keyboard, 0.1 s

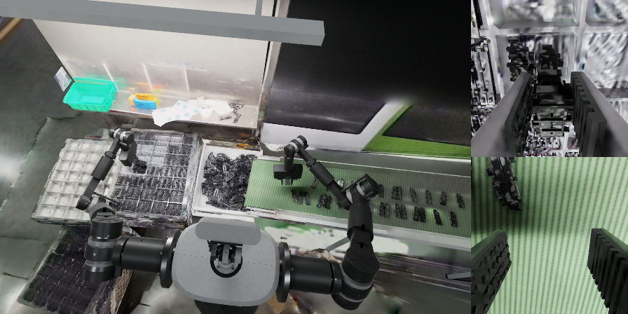R 313 1283 568, 14 98 -13, -99 15 5, 46. L -552 1302 703, 2 100 1, 5 -1 100, 22. Camera 1582, 2 87 49, 100 -2 0

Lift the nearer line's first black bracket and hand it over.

R> d8 f5 s7 k1 q3 x1 L> x22
